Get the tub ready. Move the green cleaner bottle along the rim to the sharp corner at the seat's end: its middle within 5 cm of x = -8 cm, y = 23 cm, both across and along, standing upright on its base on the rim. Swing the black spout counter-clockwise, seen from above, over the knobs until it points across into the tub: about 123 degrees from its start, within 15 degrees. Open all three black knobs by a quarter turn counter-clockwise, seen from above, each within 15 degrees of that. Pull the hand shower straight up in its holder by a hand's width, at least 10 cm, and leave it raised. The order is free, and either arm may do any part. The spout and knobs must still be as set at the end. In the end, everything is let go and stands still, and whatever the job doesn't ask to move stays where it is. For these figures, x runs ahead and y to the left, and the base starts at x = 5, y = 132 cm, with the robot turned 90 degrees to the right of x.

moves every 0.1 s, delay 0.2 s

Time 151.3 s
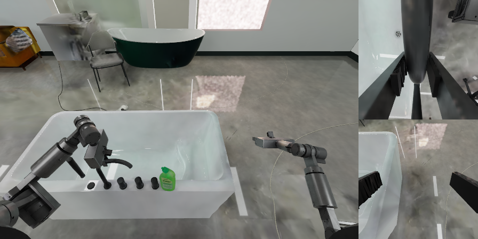C545 R628705414498567574600502500096e633669278 L406698370500600500510500401023e362655311 E500545

L497500510500482500490
L497500509500482500490
L496500509500482500490
L495500509500481499490
L494500508500481499490
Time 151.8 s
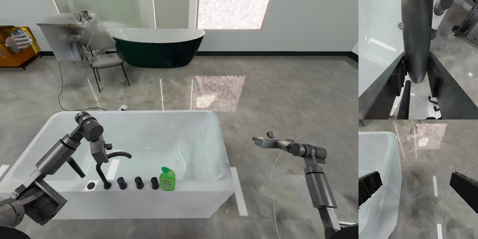C545 R628705414498567574600502500096e633669278 L404698376500600501547501412023e367655313 E500545

L494500508499482500490
L493500507499482500490
L493500507500481500490
L492500506500481500490
L492500506500482500490
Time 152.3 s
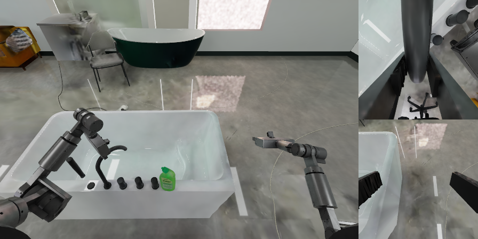C545 R628705414498567574600502500096e633669278 L400698380500600500576500435023e370655314 E500545

L492500505500482500490
L491500504500482500490
L491501504500481500490
L491500503500481499490
L490500502500482499490
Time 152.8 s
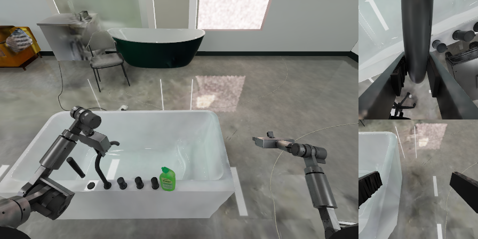C545 R628705414498567574600502500096e633669278 L395698383500600500594500465023e371655314 E500545

L490501501500481500490
L490500500500482500490
L490500500500482500490
L495501500500490500517
L500500500500498500517
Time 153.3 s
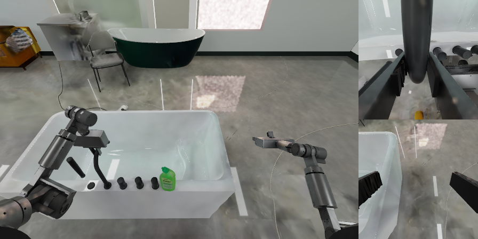C545 R628705414498567574600502500096e633669278 L389698384500600501600500497023e373656313 E500545

hold
hold
hold
hold
L500494500500500500523
L500489500500500500523
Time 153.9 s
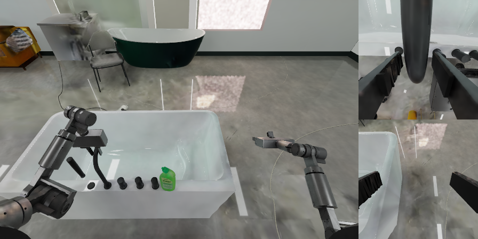C545 R628705414498567574600502500096e633669278 L389698384500600501600500502039e373656313 E500545

L500487500500500500505
L500486500
L500492501
L500492501500500499507
L500488500500500500507
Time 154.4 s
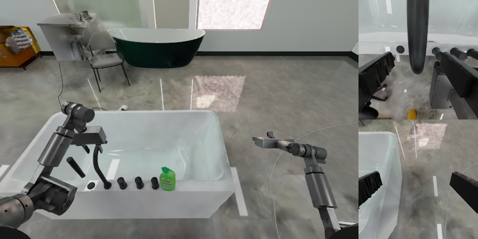C545 R628705414498567574600502500096e633669278 L389692384500600500600500502062e374654315 E500545

L500486501
L501486501
L501492500
L500498500
hold
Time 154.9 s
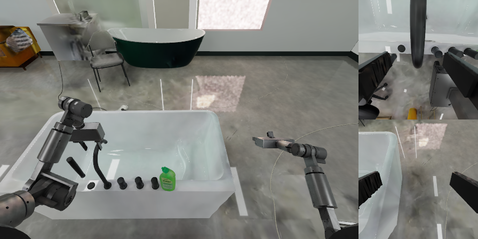C545 R628705414498567574600502500096e633669278 L389686384500600500600500502069e374653317 E500545

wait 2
R497502499500499500500e499500500
R486506498499496500500e497500500
R473511496497492500500e494501501
R461514493497488500500e491501501
R449517490497485501500e489501500
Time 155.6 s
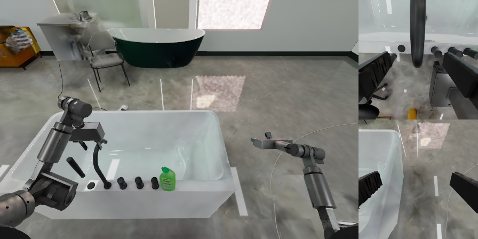C545 R623707413495568573600502505096e632669278 L389686384500600500600500502069e375652318 E500545

R439519486496482501500e486501501
R432518482496479501500e484501502
R426516478497477502500e483500501
R422513475499476503500e482500501
R420510471500475504500e481500500
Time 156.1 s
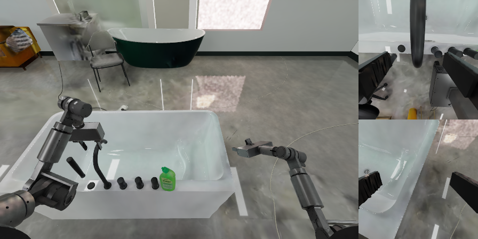C545 R587718404466573560590506543096e624670279 L389686384500600500600500502069e375652318 E500545

R420507468501475504500e480499501
R421502466503475505500e480499501
R424498464504476506500e481499500
R429495463505477506500e481498500
R435493463506478507500e482498501
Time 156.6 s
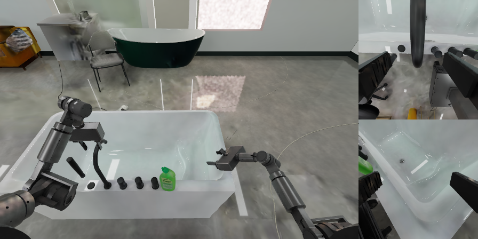C545 R547720389438567541562510578096e615669279 L389686384500600500600500502069e375652318 E500545

R441491465506480507500e483498501
R448489468506483507500e484497501
R455488472506485507500e486498500
R463490475505488506500e488498501
R472491480504491505500e491498500
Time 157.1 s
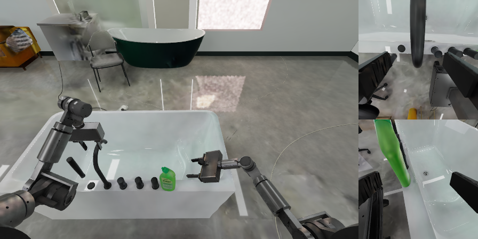C545 R514716370418554520527505596096e606668279 L389686384500600500600500502069e375652318 E500545

R480494485503493504500e493499500
R489496492502496502500e496499501
R496498498e499500500
hold
hold
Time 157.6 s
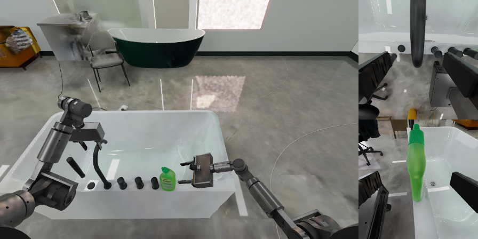C545 R502712362412547512513500599096e601667280 L389686384500600500600500502069e375652318 E500545

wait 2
R496503501e497499501
R485509505500501501500e488495507
R472514509e479491513
R464518507e474487517
R463518503e474486516
R468515499500500499500e478488512
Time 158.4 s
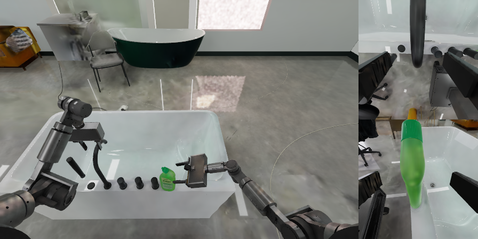C545 R494717364412546512514500599096e596665284 L389686384500600500600500502069e374652318 E500545

R480508497e486492506
R492502498e495498501
hold
hold
hold
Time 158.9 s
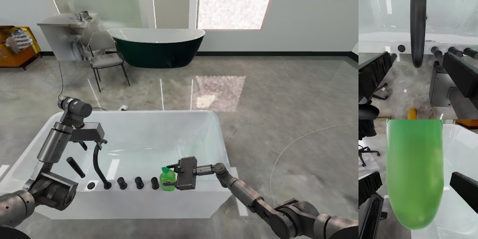C545 R482723364413547513514500599096e587660289 L389686384500600500600500502069e374652318 E500545

hold
R500500500500500500460
R500500500500500500460
R500500500500500500460
R500500500500500500460
R500500500500500500460
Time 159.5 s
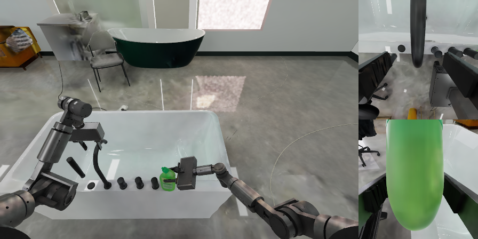C545 R482723364413547513514500599041e587660289 L389686384500600500600500502069e374652318 E500545

R500500500500500500467
R500500500500500500468
R500500500500500500468
R502495500
R503489500
R504487500
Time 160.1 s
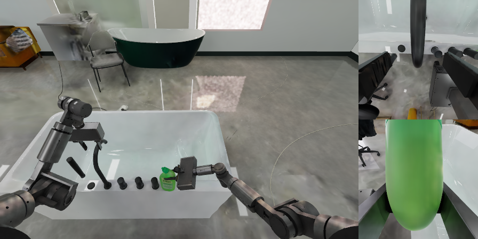C545 R482722364413547512514500599033e588660289 L389686384500600500600500502069e374652318 E500545

R504487500
R502493500
R502493500
R503488500
R504487500
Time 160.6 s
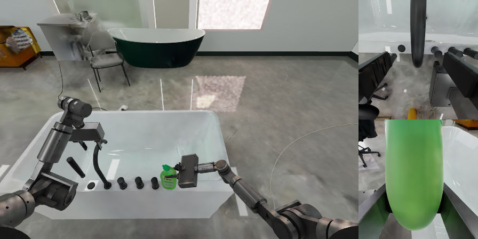C545 R484716364413547512514500599033e590662286 L389686384500600500600500502069e374652318 E500545

R504487500
R502493501
hold
hold
hold
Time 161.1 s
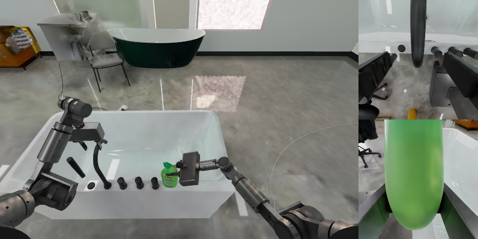C545 R485711364413547512514500599033e592663285 L389686384500600500600500502069e374652318 E500545

hold
R516505502e509504499
R558515508498500500490e533511499
R604523512497499500490e560516499
R633520511e577515496
R638508505501498499490e581509492
R617498499502497499490e570502493
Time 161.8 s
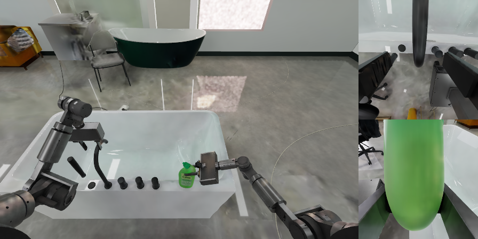C545 R525718367412546510512503599033e611667284 L389686384500600500600500502069e375652318 E500545

R574495499502498499490e545499495
R528499499e517499497
R505500500
hold
hold
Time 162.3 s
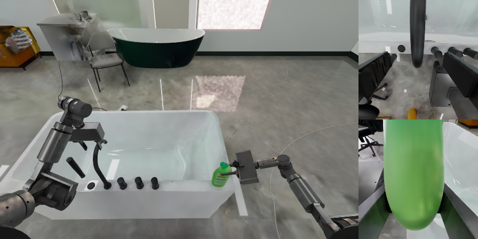C545 R559716367412547507509500600033e634669282 L389686384500600500600500502069e375652318 E500545

hold
R499507500
R499512501
R499513501
R499509500501501500490
R499505500
R499505499
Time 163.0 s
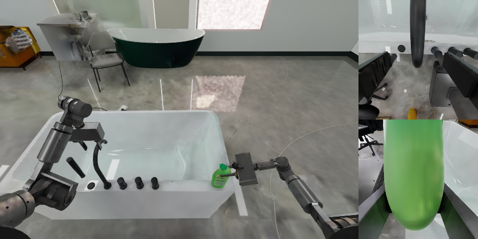C545 R559721367412547508509500600033e633669283 L389686384500600500600500502069e375652318 E500545

R500503500
R500502500
hold
hold
R500500500500500500514
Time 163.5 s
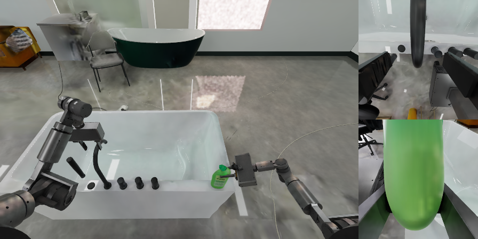C545 R559723367412547509510499600033e633669282 L389686384500600500600500502069e375652318 E500545

R500500500500500500506
hold
R500500500500500500495
hold
hold
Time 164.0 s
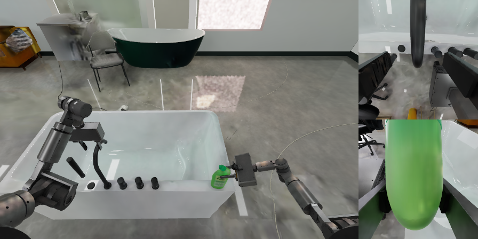C545 R559723367412547509510499600040e633669282 L389686384500600500600500502069e375652318 E500545

hold
R501499500500500500533
R503497500500500500533
R508494499500500500533
R511492499500500500524
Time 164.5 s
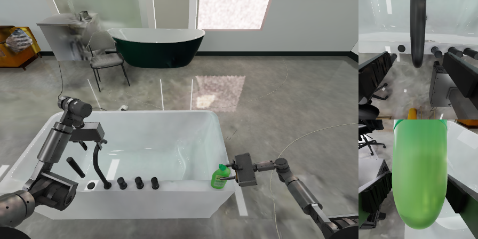C545 R559722367412547509509499600072e634669282 L389686384500600500600500502069e375652318 E500545

R511492499499500500505
R511492499
R511492499
R511493499
R508495500
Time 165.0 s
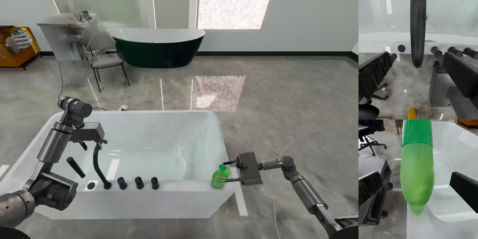C545 R564718366412547508509500600096e637669281 L389686384500600500600500502069e375652318 E500545

R508495500
R510493499
R511492499
R512492499
R512492499
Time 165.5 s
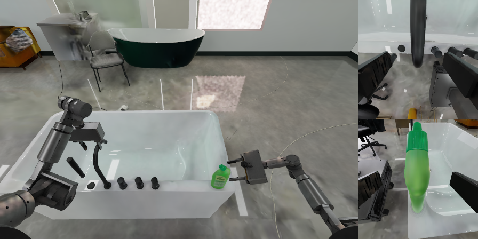C545 R569714366412547508509500600096e641668280 L389686384500600500600500502069e375652318 E500545

R511492499
R511492499
R507495499
R507496500
R510493499
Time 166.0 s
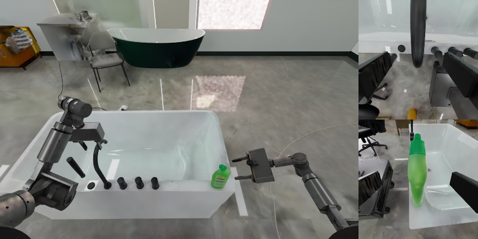C545 R575710365412547508509500600096e645668279 L389686384500600500600500502069e375652318 E500545

R511492499
R511492499
R511492499
R511492499
R507495500
